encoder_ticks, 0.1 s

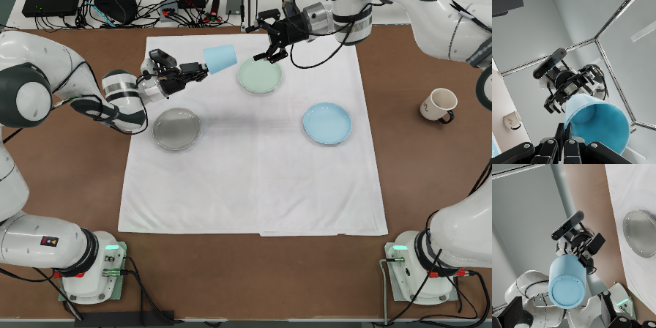R joints -11 44 50 -89 58 125 -3, 563 12 342, -24 95 -19, -28 -25 -93, 89. L joints -8 31 -8 -123 -115 86 88, 538 130 287, 14 -94 33, -41 25 88, 6. Camera -93 11 1018, 38 2 -93, 0 -100 -2
1926,2550,2621,1039,2706,3466,2008,89,1959,2398,1960,647,734,3024,3047,6

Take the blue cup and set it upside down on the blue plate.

1935,2552,2618,1046,2703,3477,2019,89,1958,2413,1955,656,706,3026,3054,0
